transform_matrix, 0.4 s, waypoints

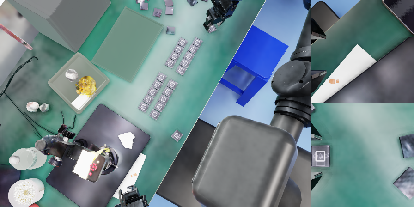R 248 -576 30, 0 0 -100, -61 -79 0, 52. L 203 224 93, 0 0 -100, 73 -68 0, 52. Camera 225 26 1009, 9 -16 -98, -88 -47 0
right matrix: 0.794 -0.608 -0.002 0.248 -0.608 -0.794 -0.001 -0.576 -0.001 0.002 -1.000 0.030; gripper: 0.052
left matrix: 0.680 0.733 0.001 0.203 0.733 -0.680 0.004 0.224 0.003 -0.002 -1.000 0.093; gripper: 0.052

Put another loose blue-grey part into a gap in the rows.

right matrix: 0.796 -0.606 0.000 0.249 -0.606 -0.796 0.001 -0.576 -0.001 -0.001 -1.000 0.012
left matrix: 0.681 0.732 0.001 0.203 0.732 -0.681 0.004 0.224 0.004 -0.002 -1.000 0.093
